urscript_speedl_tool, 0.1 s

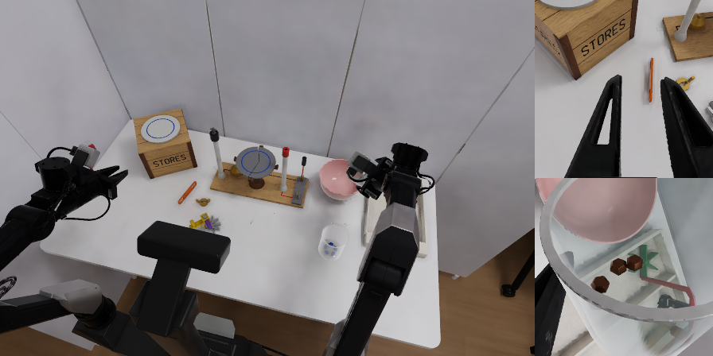R 289 764 571, -11 70 71, 56 -54 62, 84. L -381 688 526, 38 42 83, 91 -1 -41, 28. Camera 965, 0 81 59, 100 0 0

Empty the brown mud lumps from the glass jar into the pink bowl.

speedl(in_tool([-0.004, 0.108, 0.198, 0.00, 0.00, -0.05]), a=5) # right
rq_move(142) # right
speedl(in_tool([0.000, 0.000, 0.000, 0.00, 0.00, 0.00]), a=5) # left
rq_move(181) # left
